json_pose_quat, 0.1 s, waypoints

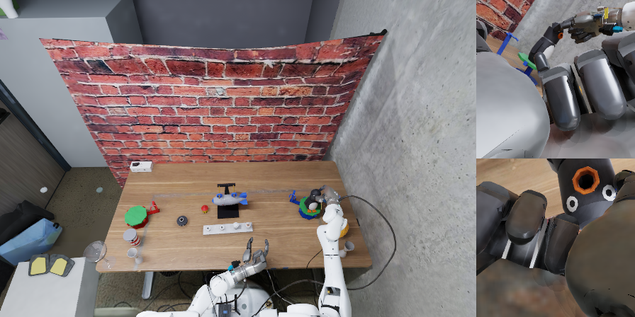R 633 -472 204, 31 26 -92, -61 79 2, 52, tips -71 -133 230, -68 -200 231, -30 -140 134, -6 -137 140, 10 -146 127. L 405 -142 152, 91 -15 38, -17 -98 4, 58, tips -66 137 220, -66 208 220, -28 153 120, -7 157 116, 12 162 110. Camera -71 -41 1339, 65 0 -76, -2 -100 -1
{"right": {"position": [0.633, -0.472, 0.204], "rotation": [0.191, -0.316, 0.926, 0.075], "gripper": 0.052, "thumb": [-0.071, -0.133, 0.230], "index": [-0.068, -0.200, 0.231], "middle": [-0.030, -0.140, 0.134], "ring": [-0.006, -0.137, 0.140], "little": [0.010, -0.146, 0.127]}, "left": {"position": [0.405, -0.142, 0.152], "rotation": [0.083, 0.557, -0.032, 0.825], "gripper": 0.058, "thumb": [-0.066, 0.137, 0.220], "index": [-0.066, 0.208, 0.220], "middle": [-0.028, 0.153, 0.120], "ring": [-0.007, 0.157, 0.116], "little": [0.012, 0.162, 0.110]}}

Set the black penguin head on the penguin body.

{"right": {"position": [0.633, -0.470, 0.200], "gripper": 0.071, "middle": [-0.030, -0.139, 0.134]}, "left": {"position": [0.412, -0.134, 0.154], "rotation": [0.038, 0.480, -0.124, 0.867], "gripper": 0.056, "index": [-0.066, 0.207, 0.220]}}
